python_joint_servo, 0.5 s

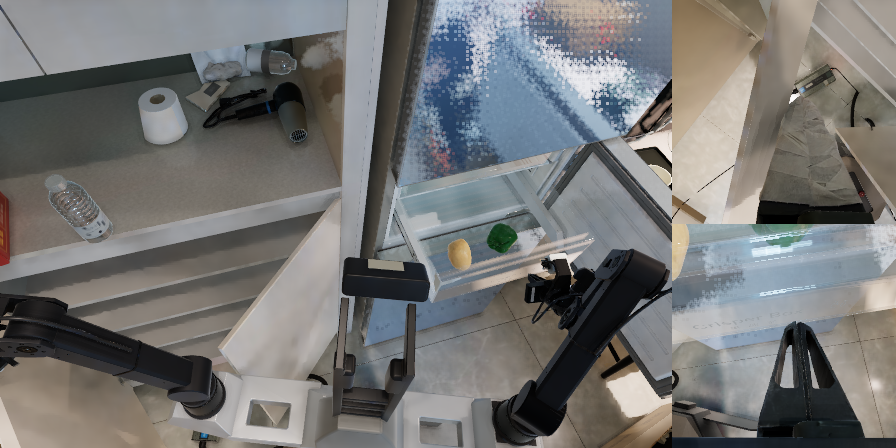R joints -31 132 -15 -74 33 -28, 341 -429 150, 79 16 -59, 19 -98 0, 0. L joints 100 120 -73 28 -17 36, -7 724 256, 23 34 -91, 86 -50 3, 0. Camera -172 42 1098, 56 4 -83, 8 -100 1
right.servo_j([-0.540, 2.297, -0.260, -1.296, 0.576, -0.483])
right.gripper.move(0.000)
left.servo_j([1.738, 2.087, -1.279, 0.480, -0.301, 0.623])
left.gripper.move(0.000)

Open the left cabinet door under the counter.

left.servo_j([1.744, 2.090, -1.284, 0.473, -0.290, 0.626])
